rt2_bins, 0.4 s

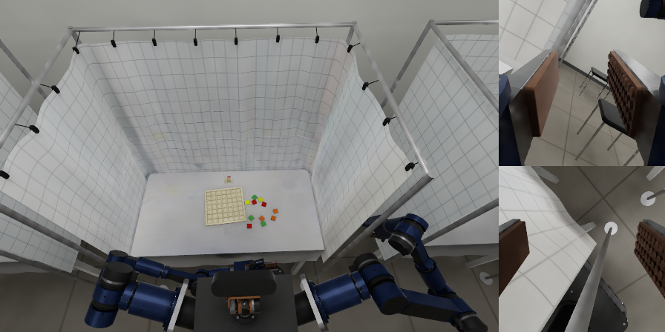R 234 -501 303, 28 1 -96, -64 -74 -20, 63. L 132 -129 137, 5 -100 7, -85 -1 52, 31. Camera -118 -6 1337, 55 -2 -83, -4 -100 0

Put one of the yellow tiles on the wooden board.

0 128 128 128 128 128 128 40 126 92 107 184 103 73 146
